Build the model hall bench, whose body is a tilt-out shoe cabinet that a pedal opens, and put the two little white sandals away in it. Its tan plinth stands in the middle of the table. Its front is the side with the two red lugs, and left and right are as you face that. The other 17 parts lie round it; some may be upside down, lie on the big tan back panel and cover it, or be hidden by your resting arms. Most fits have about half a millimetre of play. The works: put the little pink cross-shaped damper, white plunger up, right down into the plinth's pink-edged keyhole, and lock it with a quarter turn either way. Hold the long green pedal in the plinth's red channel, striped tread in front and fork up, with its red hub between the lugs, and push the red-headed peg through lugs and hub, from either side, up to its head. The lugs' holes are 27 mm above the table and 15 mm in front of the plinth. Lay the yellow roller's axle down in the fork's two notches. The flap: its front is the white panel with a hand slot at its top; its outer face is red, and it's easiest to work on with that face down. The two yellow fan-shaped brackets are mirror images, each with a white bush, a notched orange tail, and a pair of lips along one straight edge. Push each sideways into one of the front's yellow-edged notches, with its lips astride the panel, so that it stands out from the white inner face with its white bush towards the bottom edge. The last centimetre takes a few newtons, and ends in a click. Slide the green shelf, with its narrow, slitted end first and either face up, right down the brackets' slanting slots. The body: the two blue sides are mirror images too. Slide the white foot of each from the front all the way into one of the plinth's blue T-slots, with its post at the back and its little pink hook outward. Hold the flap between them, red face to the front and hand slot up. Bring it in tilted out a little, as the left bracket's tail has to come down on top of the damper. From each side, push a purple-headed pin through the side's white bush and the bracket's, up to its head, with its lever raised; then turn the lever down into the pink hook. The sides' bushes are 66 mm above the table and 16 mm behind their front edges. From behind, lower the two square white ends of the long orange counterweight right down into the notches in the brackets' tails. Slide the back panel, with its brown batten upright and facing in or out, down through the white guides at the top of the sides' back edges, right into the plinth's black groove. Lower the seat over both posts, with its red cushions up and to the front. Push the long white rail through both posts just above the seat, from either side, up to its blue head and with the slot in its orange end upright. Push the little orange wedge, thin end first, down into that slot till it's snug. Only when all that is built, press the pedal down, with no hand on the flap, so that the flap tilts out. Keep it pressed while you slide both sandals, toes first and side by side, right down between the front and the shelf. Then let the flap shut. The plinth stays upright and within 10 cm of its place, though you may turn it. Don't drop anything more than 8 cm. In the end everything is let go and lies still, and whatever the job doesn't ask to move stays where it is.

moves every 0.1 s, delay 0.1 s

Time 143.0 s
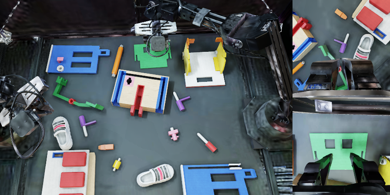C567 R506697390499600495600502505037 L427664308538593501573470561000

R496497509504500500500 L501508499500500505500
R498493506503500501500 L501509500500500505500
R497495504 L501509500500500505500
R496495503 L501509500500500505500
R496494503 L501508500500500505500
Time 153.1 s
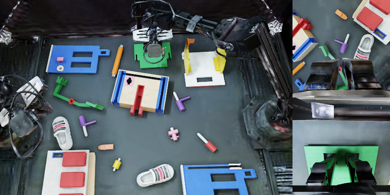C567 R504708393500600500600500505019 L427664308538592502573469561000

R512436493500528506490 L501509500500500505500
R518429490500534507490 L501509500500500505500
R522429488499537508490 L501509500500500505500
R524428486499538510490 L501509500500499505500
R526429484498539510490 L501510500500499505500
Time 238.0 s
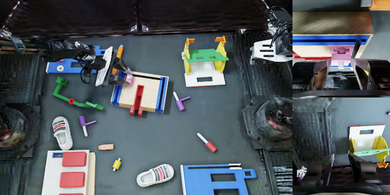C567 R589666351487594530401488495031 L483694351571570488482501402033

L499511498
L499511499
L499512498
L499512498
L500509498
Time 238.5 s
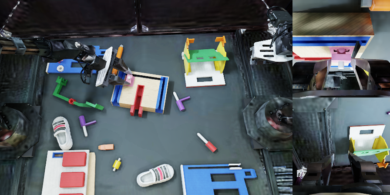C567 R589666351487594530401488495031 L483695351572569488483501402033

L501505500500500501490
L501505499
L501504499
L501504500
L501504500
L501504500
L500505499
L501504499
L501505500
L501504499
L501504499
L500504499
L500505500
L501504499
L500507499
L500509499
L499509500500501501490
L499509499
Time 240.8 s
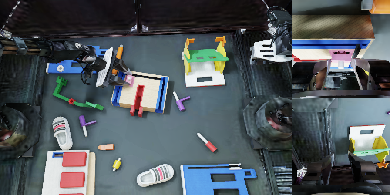C567 R589666351487594530401488495031 L483696351571569488482501402033

L499502502
L499502501
L499503501
L499503501
L499503500
L499503501
L500503501
L500502501
L499503501
L499503501
L499503500
L499502501
L499503501
L499502501
L499503502
L499503501
L499503501
L499503501
L499502501
L499503501
L499503501
L499503501
L499503501
L500502501
L500505501
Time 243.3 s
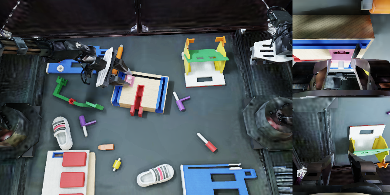C567 R589666351487594530401488495031 L483696351571569488482501402033

L500507500
L500508500
L500509500
L501508501
L502508503
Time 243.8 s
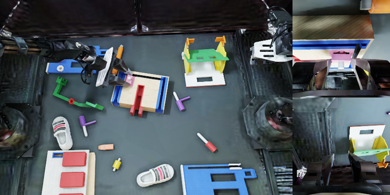C567 R589666351487594530401488495031 L483696351571569487481501402033

L502508503
L502508502
L501506502
L500505502
L500505502
L500505502
L500506501
L500506502
L500506502
L500506502
L500505502
L501505502
L500506502
L501505502
L499507501
L498509500499499501490
L500503500500500500490
L503497501501502499490
L502500500501510500490
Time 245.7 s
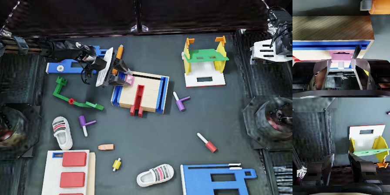C567 R589666351487594530401488495031 L483697351572568486481501402033

L502502499500518500490
L502501499501526500490
L501502499501531500490
L500501499502533500490
L498501499503535500490
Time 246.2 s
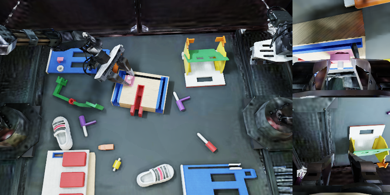C567 R589666351487594530401488495031 L483697351564568464452499412034

L499500498504536499490
L499499497502535499490
L498499498501533500490
L498498499502531500490
L499498499502530500490
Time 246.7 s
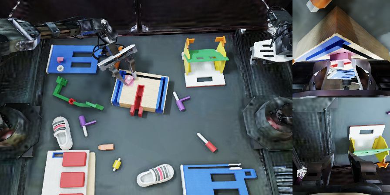C567 R589666351487594530401488495031 L483697349539568438415501447034

L500497500502530499490
L499497501502529499490
L499497501502528499490
L500496501502527500490
L500497502502526500490
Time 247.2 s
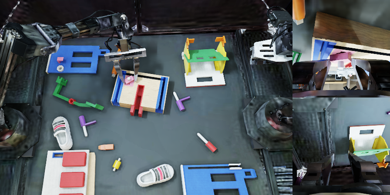C567 R589666351487594530401488495031 L482697349512569428401501485034

L501496502502525499490
L501495502501524499490
L501496502501518498490
L502495502502513498490
L501494504502506498490
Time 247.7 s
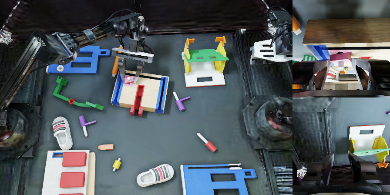C567 R589666351487594530401488495031 L481697349484569429403500523034

L500493507502502498490
L501492505
L502492505
L502493505
L501493504
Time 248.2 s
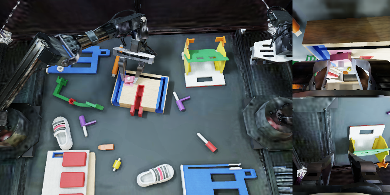C567 R589666351487594530401488495031 L481697349481569430404500526034

L502493505502499498490
L502493505502499498490
L502492505502499497490
L501493505502499497490
L501493505502499498490
L502492505502499498490
L501493505
L502493504502499497490
L501494504
L502493504
L502492502501500498517
L502493501501500498517
L502493501501500498514
L502492501
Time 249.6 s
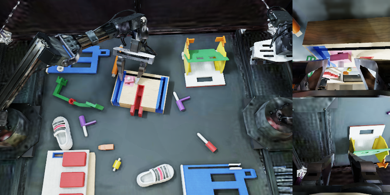C567 R589666351487594530401488495031 L481698349481569430404500526048

L502492500501498498500
L503492499501496498500
L502491501501490498500
L503490502502486498500
L503490504503483497500
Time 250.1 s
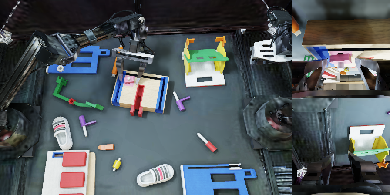C567 R589666351487594530401488495031 L481698349485569429402500520049

L503491505503481497500
L503491506503480498500
L502491506502479498500
L502491506502483498500
L501491506502487498500
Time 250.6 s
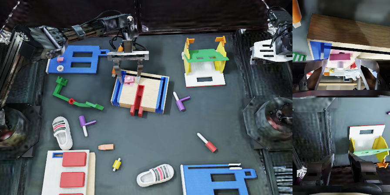C567 R589666351487594530401488495031 L482698348502570429400500497049

L500491506502493498500
L500491507502496498500
L500491508502497498500
L500490507502497498500
L500491508502497498500
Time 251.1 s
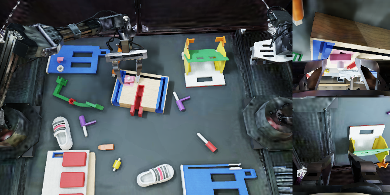C567 R589666351487594530401488495031 L482698348509571430401500488049

L500491507501498498500
L500491507
L500490507
L500491506
L501491505
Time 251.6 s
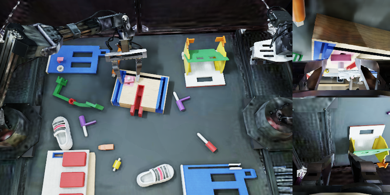C567 R589666351487594530401488495031 L482698349509571430401500487049

L501492505
L501491505
L502490505
L501491505
L502492504
L502492504
L501492504
L502491504
L502492504
L502492504
L501492504
L502492503
L502492504
L501492504
L501492504
L501492504
L502492504
L501492504501499499460
L502492504501499499460
L502491503502499499464
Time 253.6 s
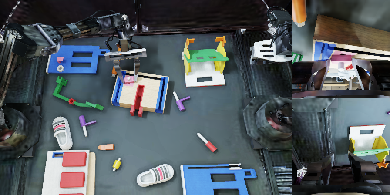C567 R589666351487594530401488495031 L482698349510571430401500487035

L502491503501499498468
L502492503501499498468
L502491503502499498468
L502492503
L502491503
L501491504
L502491503
L501491503
L501491503
L501492503
L502491503
L501492502
L502492503
L501492502
L501491503
L502492503
L501492503
L501492503
L501491503
L501491502
L501492503
L501492503
L501492503
L501492504
L501492503
L501492503
L502491503
L501492503
L502494501501502499490
L503496499500505499490
L504497498500506499490
L503498500500509499490
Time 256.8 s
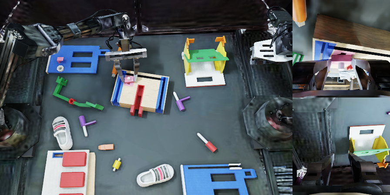C567 R589666351487594530401488495031 L482698349508571430401499489033

L503498499500513498490
L503497499500516498490
L503497499501517499490
L503497500501516499490
L503497500500516498490
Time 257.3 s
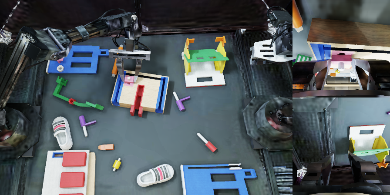C567 R589666351487594530401488495031 L481698349493571430400499509033

L503497499500512498490
L503496499501509498490
L503496501501504498490
L502493504
L502493503
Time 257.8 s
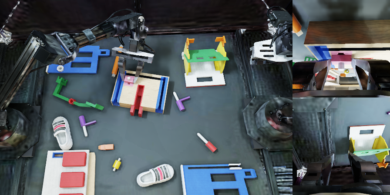C567 R589666351487594530401488495031 L481698350484571431402499522033

L502494503
L502494503
L502494503
L503494502
L502494503
L502493503
L502493503
L502494501501500498520
L501496500500500499520
L501495501500500499517
L501495500
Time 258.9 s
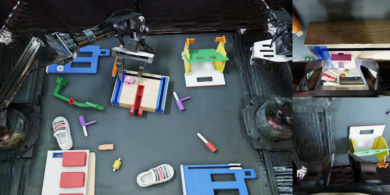C567 R589666351487594530401488495031 L481698350484571431402499522050

L502495500
L502495500
L501496500
L502496500
L502496500
L502495500
L502495500
L502495501
L502496500
L502495500
L502495500
L502496500
L502496500
L502496500
L502496500
L502495500
L502496500
L502496500
L502496500
L502496500
L501496500
L502495501
L502495500
R495499500500499500500 L503496501
R490498500500497500500 L504496503
R477500497500493500500 L504489509
R467501494500490501500 L503485515
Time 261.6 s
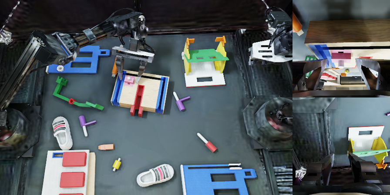C567 R587667350487595529401488494031 L481697350484571432403499523051

R462506485500487500500 L492477522501500497500
R463510478500487500500 L482473527502501495500
R465512472500486500500 L468475526502501495500
R468514468500486499500 L457477523502501496500
R471515465500485499500 L448484517502502497500
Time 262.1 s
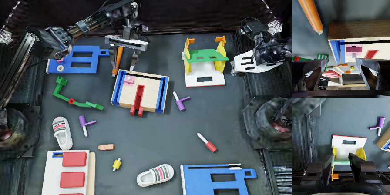C567 R572670342481595526404487477031 L474690359485572432403502524051

R472515463501485499500 L442490514501503497500
R475516460501486499500 L434495510501504497500
R477518458501486498500 L430497508501504497500
R477518455501486498500 L425502504500505497500
R475516454501487499500 L422506501499506497500
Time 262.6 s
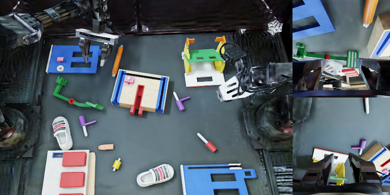C567 R560676324477595521410487458031 L446688364484573434405506530051

R478519449502487498500 L427511494498508497500
R480521447503488498500 L432515489496509498500
R485524442504488498500 L452514487496508499500
R490527440505489499500 L469511488496506500500
R503531446506489499500 L485505493498503500500
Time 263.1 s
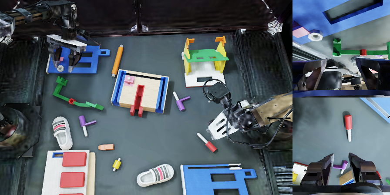C567 R553687300478595520418493444031 L418694360479571432409512540051

R514534454506489498500 L494501497
R517527471505492499500 L498499499
R517520484505494499500
R509509496503497500500 L499499499
R504502500
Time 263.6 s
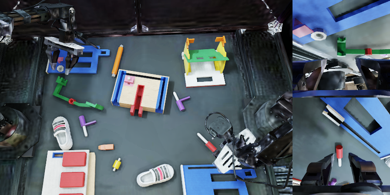C567 R557698284477594523425498434031 L415695359478570432410512542051

R502499502
R501499503
R502500503
R501500503 L499499499
R501500502
R501499502
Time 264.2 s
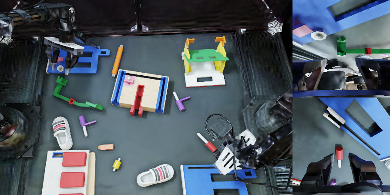C567 R558698284477594524425498434031 L415695359478570432410512542051

R502499502
R501499502
R501499503
R501499502
R501499502
R501499502
R501499502
R501499502
R501499502
R501499502
R501499502
R501499502
R501499502
R501500502
R501499502
R501499502
R501499502
R501499502
R501500502
R502506505 L500499500501500500486
R503512509502501500500 L500499500501500500486
R501519512 L500503496501501500492
R498523512 L499507491
R496521511 L498512487499501500500
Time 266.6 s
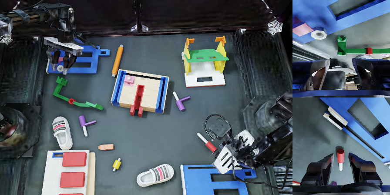C567 R558703285477594524425499434031 L415695359478570432410512542038

R498516509 L497513485
R500512508 L497513486
R501507506 L498511488
R502504506 L499509489
R502503505 L500508491
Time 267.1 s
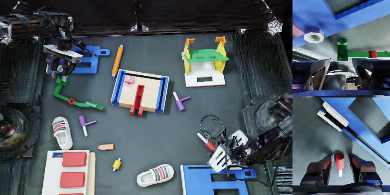C567 R556709287477594525425499434031 L413700354478569432410512542038

R503502506 L500506493
R501500504500501500500 L500504494
R498498502 L500503495
R499498501499501501500 L501503496
R499498501 L501502498
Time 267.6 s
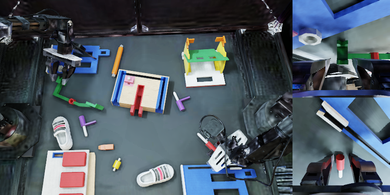C567 R556709287477594524425498434031 L412702352478570432410512542038

R499497501 L500501500500500500500
R499497502
R499497502
R499498502
R500498501
R500498502
R499497501
R500498502
R500497502
R499497502
R499497501
R500497502
R500497502
R500498502
R500498502
R500498502
R499497502
R500497502
R500498502
R500497502
R500497502
R500498502
R500498502
R500497502
R500497502
R500497502
R500497502501500500469 L500500499500500501462
R500498502501500500469 L500500500500500501462
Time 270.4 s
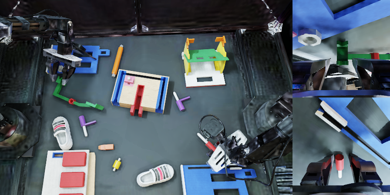C567 R555709287476594524425498434031 L412702351478570432410512542038

R499497501500500501483 L501500500500500500477
R499498502500500501484 L500500500500500500482
R499498502500500501484 L500500500500500500482
R499498501500500501484 L500500500500500500482
R499497501
R500498501
R500498502
R500498502
R500498502
R499498502
R500498502
R500498501
R500498501
R500498502
R500498502
R500498501
R500498502
R501499502
R501499502
R500498501
R500498501
R501499501
R500498502
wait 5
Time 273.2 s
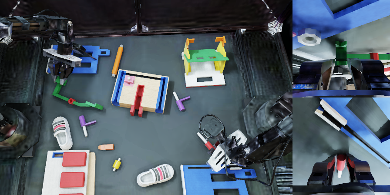C567 R555709287476594524425497434017 L412702351478570432410512542019

hold
R502501501
R502501501 L501495502
L502489503
L506479501503502497490
L509470499506504493490
L520465498513509484490
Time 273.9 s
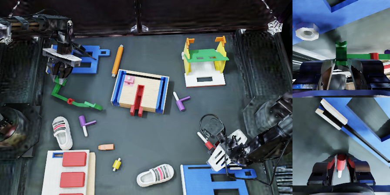C567 R555708287476594524425497434017 L413699351477570432411513543019

L528466497517512477490
L538471496520517472490
L546474495520520470490
L553478494520523470490
L558479493519524470490
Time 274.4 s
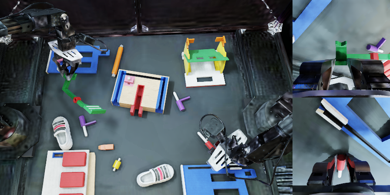C567 R555709287476594524425497434017 L427688349492590457432527568019

L565480494519525469490
L570478495519525468490
L576481494518525469490
L579483493517525470490
L583486492517524471490
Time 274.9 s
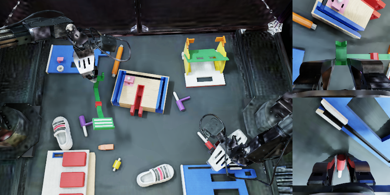C567 R555709287476594524425497434017 L452683346517596478474526593019

L583490491516523473490
L573497493514518478490
L564500495512514481490
L545501499508509487490
L530500503505504491490
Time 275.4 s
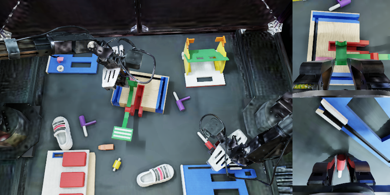C567 R555709287476594524425497434017 L484684340544589488517505598019

L516495507503500494490
L508490510502498495490
L506490509502498497490
L505490507501499497490
L505490507501499497490
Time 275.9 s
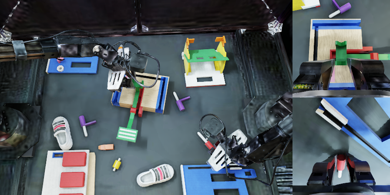C567 R555709287476594524425497434017 L488686341547588490520501598019

L506490506501499497490
L505491507501498497490
L506490507501498497490
L505490507501498497490
L505491507501499497490
L505491507501499497490
L505491507501498497490
L505491507501498497490
L505491507501498497490
L505490507501498497490
L505491507501498497490
L505490506501499497490
L505490507501499497490
L505491507500498497490
L505490506501498497490
L505490507501498497490
L505491507501498497490
L505490507501498497490
L505491507501498497490
L505491507
L505490507501499497490
L505491506
L508487508501498498490
L512484507502498500490
